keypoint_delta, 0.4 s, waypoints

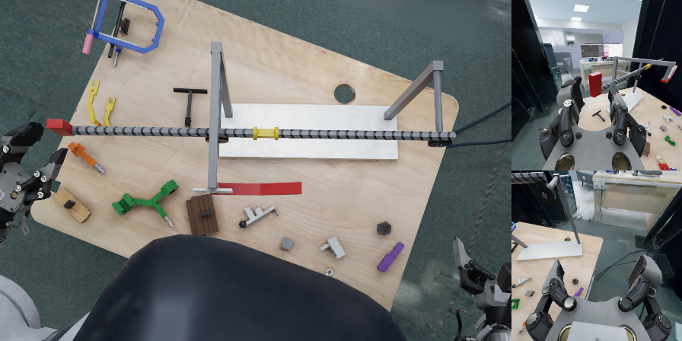R 388 819 18, 10 28 96, 99 0 -10, 121. L -308 725 160, 63 -25 73, 76 0 -65, 45. Camera 1092, 0 99 16, 100 0 0

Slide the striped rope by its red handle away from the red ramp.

L511498514498499502505499496
